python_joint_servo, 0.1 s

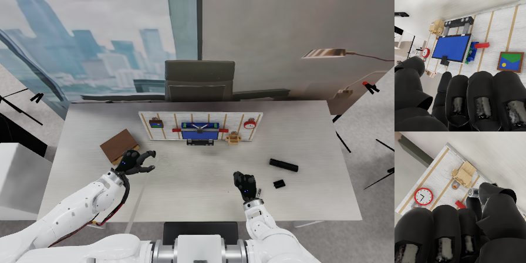R joints -133 -41 72 -128 -100 30 -1, 323 -194 155, 50 14 -85, -86 0 -51, 6, tips -10 -140 187, -3 -150 184, -19 -118 105, -9 -115 98, 5 -116 88. L joints -112 -7 154 -123 8 -11 35, 368 193 279, 3 -86 -52, 99 -5 15, 32, tips -22 135 201, -15 169 194, -13 122 113, 1 121 103, 13 122 91. Camera 22 -5 1233, 45 1 -89, -2 -100 -2
right.servo_j([-2.325, -0.714, 1.249, -2.240, -1.742, 0.520, -0.015])
right.gripper.move(0.006)
right.move_thumb(-0.010, -0.140, 0.187)
right.move_index(-0.003, -0.150, 0.184)
right.move_middle(-0.019, -0.118, 0.105)
right.move_ring(-0.009, -0.115, 0.098)
right.move_little(0.005, -0.116, 0.088)
left.servo_j([-1.950, -0.115, 2.679, -2.144, 0.140, -0.196, 0.605])
left.gripper.move(0.032)
left.move_thumb(-0.022, 0.135, 0.201)
left.move_index(-0.015, 0.169, 0.194)
left.move_middle(-0.013, 0.122, 0.113)
left.move_ring(0.001, 0.121, 0.103)
left.move_little(0.013, 0.122, 0.091)

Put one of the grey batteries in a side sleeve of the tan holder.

right.servo_j([-2.279, -0.632, 1.262, -2.249, -1.795, 0.444, -0.007])
right.gripper.move(0.000)
left.gripper.move(0.033)
left.move_thumb(-0.021, 0.135, 0.201)
left.move_index(-0.015, 0.169, 0.193)
left.move_little(0.013, 0.122, 0.090)
